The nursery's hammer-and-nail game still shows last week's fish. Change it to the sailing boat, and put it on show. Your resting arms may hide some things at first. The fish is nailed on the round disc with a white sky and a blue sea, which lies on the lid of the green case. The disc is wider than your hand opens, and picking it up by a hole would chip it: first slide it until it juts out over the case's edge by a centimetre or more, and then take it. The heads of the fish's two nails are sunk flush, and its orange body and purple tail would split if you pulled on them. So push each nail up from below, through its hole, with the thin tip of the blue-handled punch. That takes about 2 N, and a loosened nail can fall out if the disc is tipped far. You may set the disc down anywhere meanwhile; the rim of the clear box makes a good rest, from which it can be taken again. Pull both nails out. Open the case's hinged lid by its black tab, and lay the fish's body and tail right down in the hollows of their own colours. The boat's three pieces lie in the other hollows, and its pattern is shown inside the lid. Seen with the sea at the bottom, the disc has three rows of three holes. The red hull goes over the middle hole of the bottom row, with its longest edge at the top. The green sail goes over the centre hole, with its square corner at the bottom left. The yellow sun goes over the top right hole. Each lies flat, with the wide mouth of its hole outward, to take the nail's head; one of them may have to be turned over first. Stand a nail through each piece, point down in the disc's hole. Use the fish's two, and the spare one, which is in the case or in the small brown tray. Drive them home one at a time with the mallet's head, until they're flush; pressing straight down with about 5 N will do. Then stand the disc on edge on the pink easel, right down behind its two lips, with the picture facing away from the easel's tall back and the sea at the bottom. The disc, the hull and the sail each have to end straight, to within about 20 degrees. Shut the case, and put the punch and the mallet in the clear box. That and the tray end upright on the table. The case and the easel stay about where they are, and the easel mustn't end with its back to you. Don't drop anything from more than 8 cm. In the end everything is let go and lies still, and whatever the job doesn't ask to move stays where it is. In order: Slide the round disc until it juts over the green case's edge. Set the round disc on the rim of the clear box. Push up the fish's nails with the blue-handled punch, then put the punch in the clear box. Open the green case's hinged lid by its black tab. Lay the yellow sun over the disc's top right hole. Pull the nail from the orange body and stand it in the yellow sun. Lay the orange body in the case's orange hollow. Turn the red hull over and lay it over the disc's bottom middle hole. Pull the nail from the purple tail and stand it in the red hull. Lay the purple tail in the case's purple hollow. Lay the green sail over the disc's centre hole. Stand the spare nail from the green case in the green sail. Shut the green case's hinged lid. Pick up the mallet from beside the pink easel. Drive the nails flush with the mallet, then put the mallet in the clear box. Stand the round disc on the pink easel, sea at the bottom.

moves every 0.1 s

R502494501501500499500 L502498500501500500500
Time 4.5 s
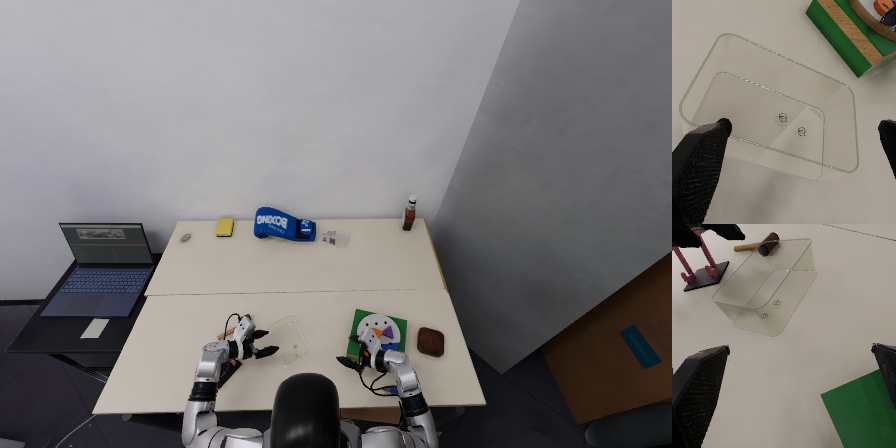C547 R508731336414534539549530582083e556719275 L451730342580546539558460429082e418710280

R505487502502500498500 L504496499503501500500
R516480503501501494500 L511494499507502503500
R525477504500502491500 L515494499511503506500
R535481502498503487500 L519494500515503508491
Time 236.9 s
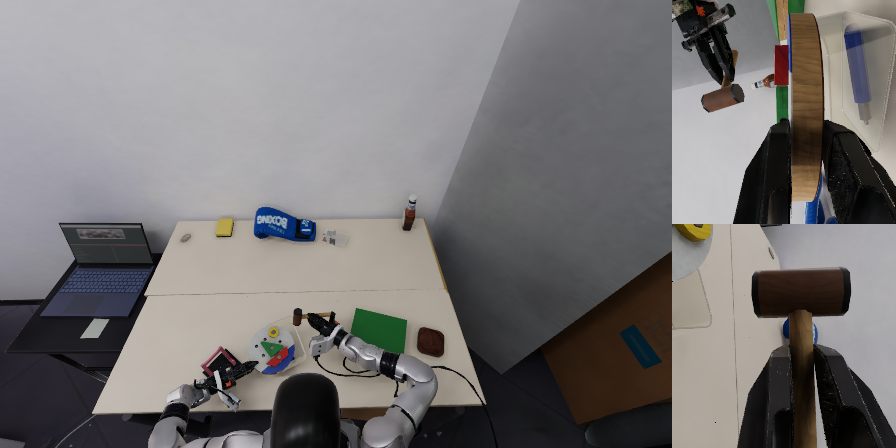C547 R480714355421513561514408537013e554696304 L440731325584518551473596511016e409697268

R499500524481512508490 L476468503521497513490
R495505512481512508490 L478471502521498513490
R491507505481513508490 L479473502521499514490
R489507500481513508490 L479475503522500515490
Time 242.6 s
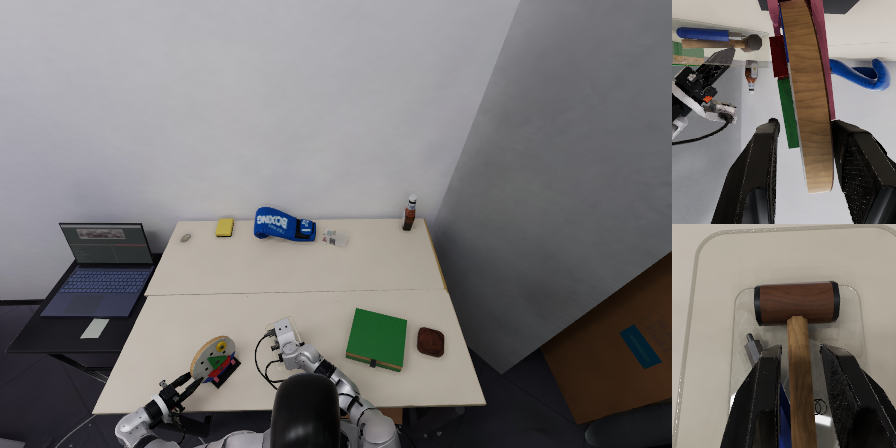C547 R457748350468572562591505542023e508715300 L400731317557530576419504559031e410700264

R498492500501500501506 L499504498497502501512
R501487497499500500507 L499506496495502501514
R502481494 L499506494494502501508
R503475491 L497502493490502504507
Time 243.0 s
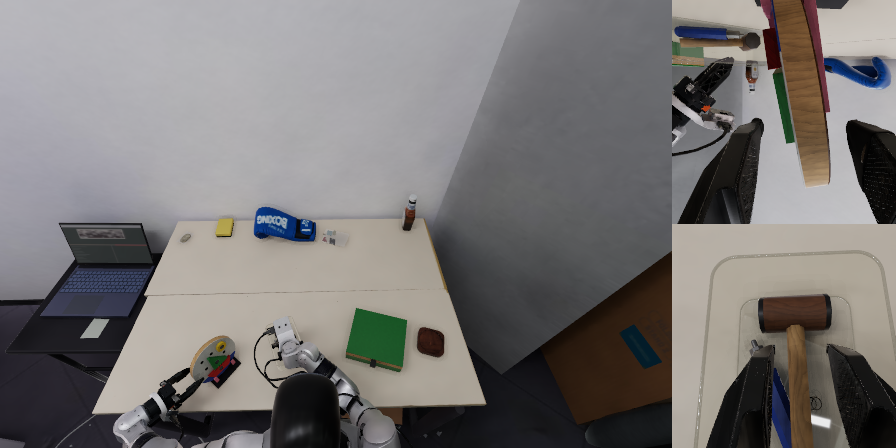C547 R458742350468571562591504541030e508714300 L399730317557532575420504560047e410699265

R504474490 L496499491488502506500
R503480492 L498500492489502506500
R503488494 L498499492488501506500e495472497
R504494496499500499500 L496497491487501508500e496468499
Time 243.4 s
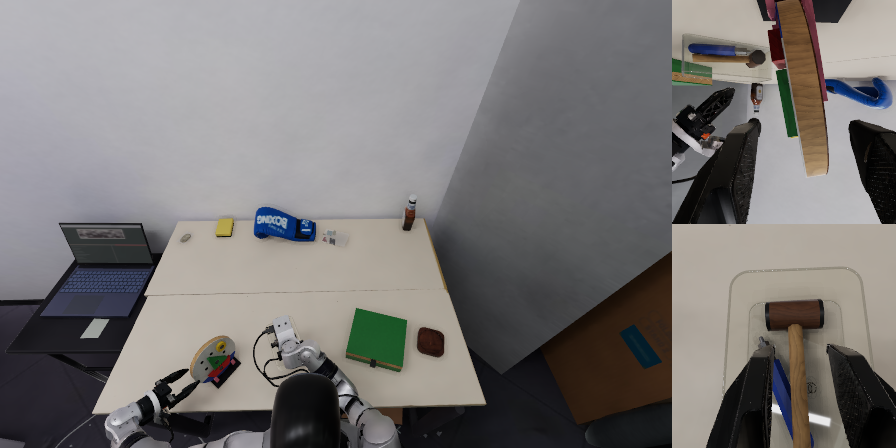C547 R459736348468571562591505541030e507714300 L397727315555546569421503561049e408691263

R504496497 L495497490486500508500
R502498497 L498502490488499505500
R501500498 L497500492490499504500
R500501498 L496500492491500505500
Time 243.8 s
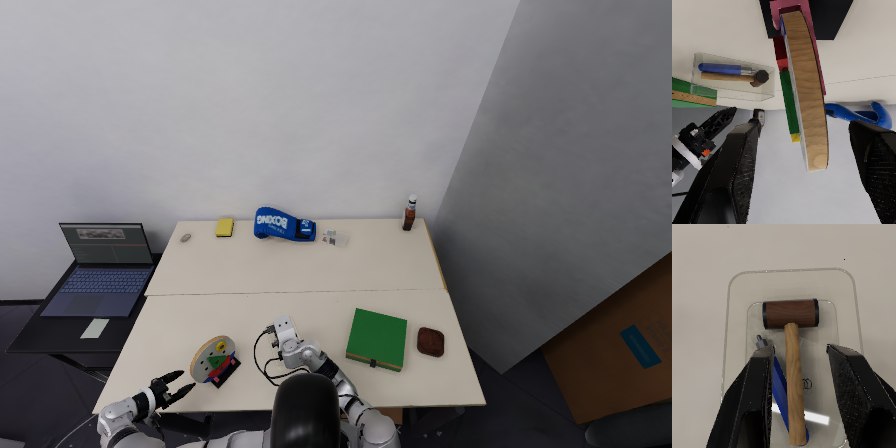C547 R460734347469572562591504541030e507714300 L396725313552559562421504561049e407681264

R500502498 L496500492491500505500
R500502498 L495501492491499504500
R500502498 L494501492492498504500
R500502498 L495503493495498502500
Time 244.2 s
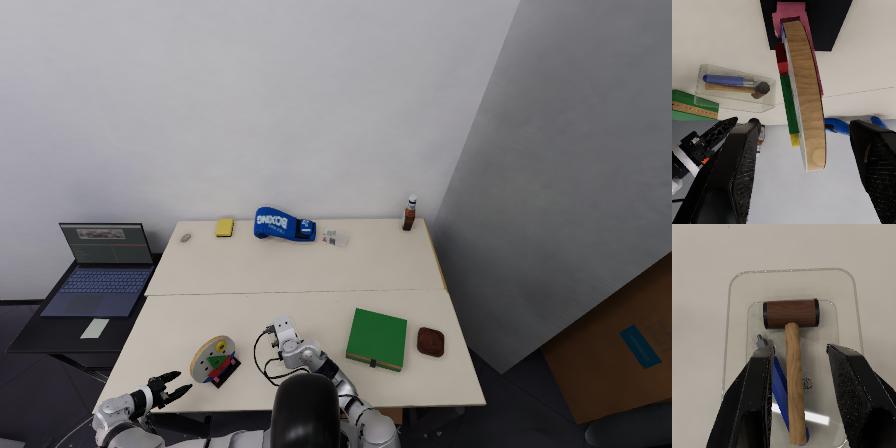C547 R460734347468572562591504541030e507714300 L395724311549566557421505561049e408676265

R500502499 L497504494496498501500
L498505496
L498505495
L497505495
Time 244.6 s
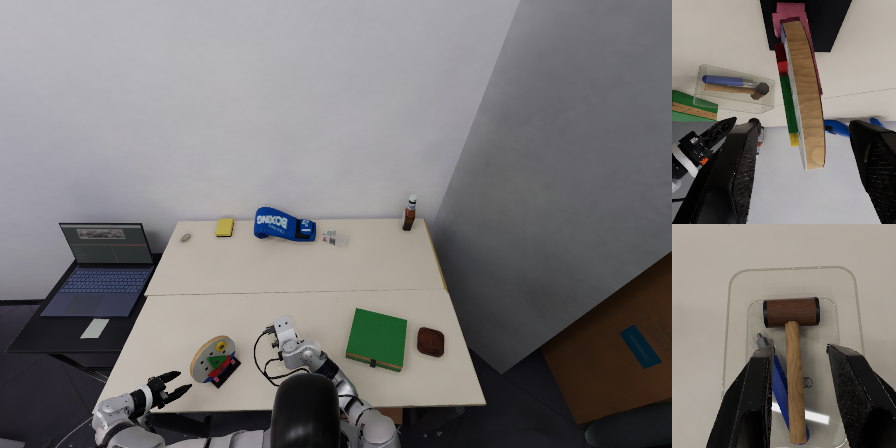C547 R460735347468572562591504541030e507714299 L395724311548566557421506561049e408676265

L497505494
L498504496
L498504496
L499502498
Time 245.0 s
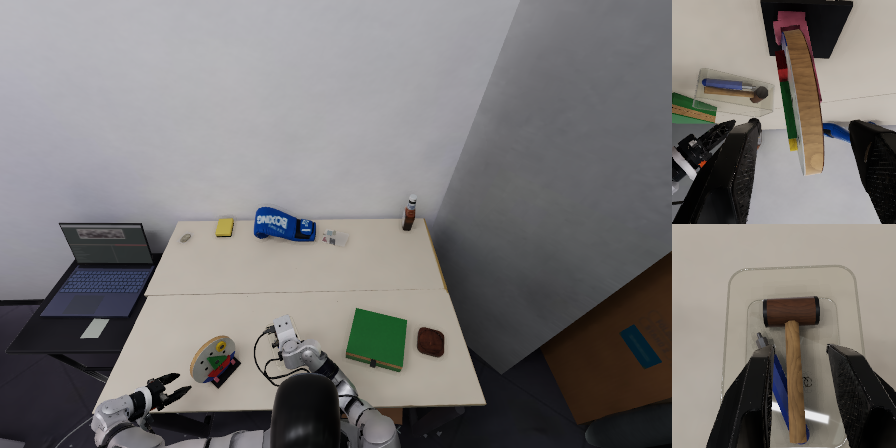C547 R460735347469572562591504541030e507714299 L394725311548567557420506560049e408676265

L500501498
L500501499
hold
hold
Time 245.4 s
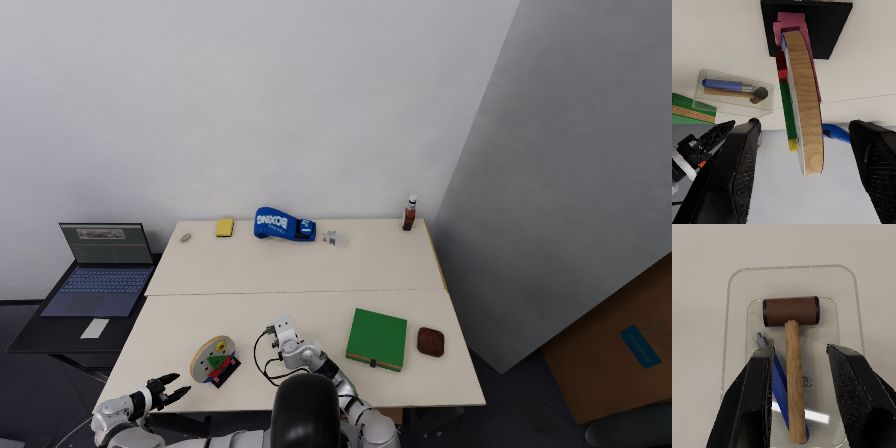C547 R460735347469572562591504541030e507714299 L394725310547568556420506560049e408676265

hold
hold
hold
hold
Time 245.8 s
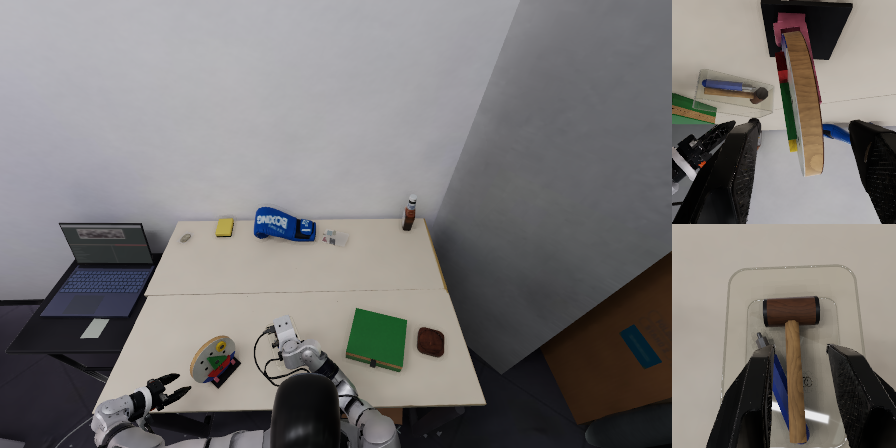C547 R460735347469572562591504541030e507714299 L394725310547568556420506560049e408676265

hold
hold
hold
hold
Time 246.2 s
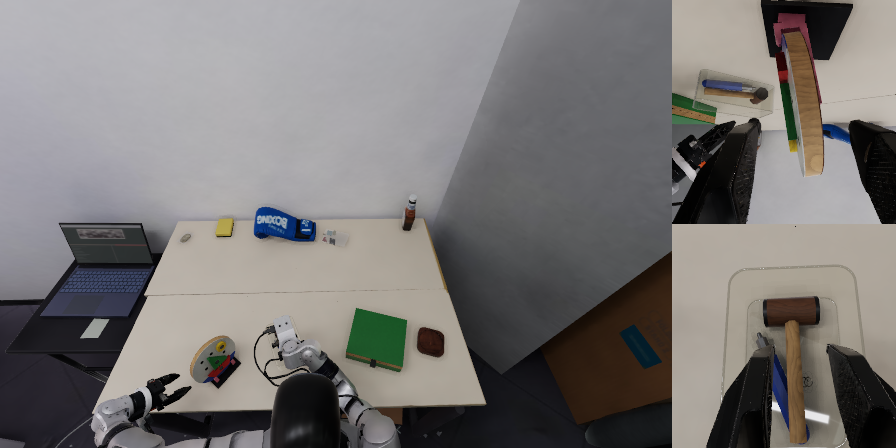C547 R460735347469572562591504541030e507714299 L394725310547568556420506560049e408676265

hold
hold
hold
hold
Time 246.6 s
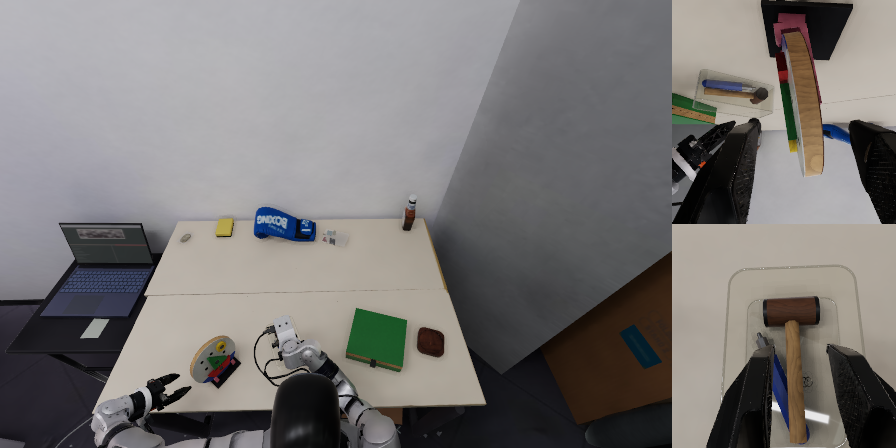C547 R460735347469572562591504541030e507714299 L394725310547568556420506560049e408676265

done
